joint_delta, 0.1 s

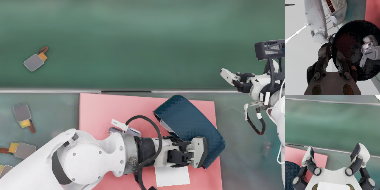R joints -89 -74 90 -126 -74 2 63, 456 -240 143, 81 12 -58, 14 -99 -1, 120. L joints 72 -50 -42 -119 174 10 33, 245 -69 202, 3 -99 -11, 46 11 -88, 6. Camera 130 226 874, 32 -25 -92, -8 -97 23

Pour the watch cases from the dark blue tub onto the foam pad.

L243564833483515494230494
